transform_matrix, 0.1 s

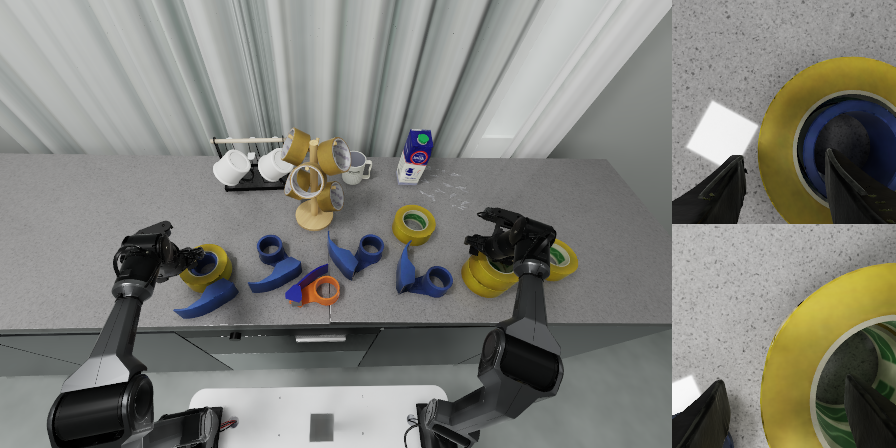R 380 -441 109, 32 -12 -94, -35 -94 0, 56. L 341 368 95, 33 19 -93, 51 -86 1, 44. Camera 0 1 783, 57 -5 -82, -2 -100 4
right matrix: 0.882 -0.350 0.316 0.380 -0.330 -0.937 -0.116 -0.441 0.337 -0.002 -0.942 0.109; gripper: 0.056
left matrix: 0.796 0.507 0.330 0.341 0.472 -0.862 0.187 0.368 0.379 0.007 -0.925 0.095; gripper: 0.044

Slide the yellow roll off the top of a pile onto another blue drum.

right matrix: 0.888 -0.350 0.297 0.381 -0.334 -0.937 -0.108 -0.440 0.315 -0.003 -0.949 0.106
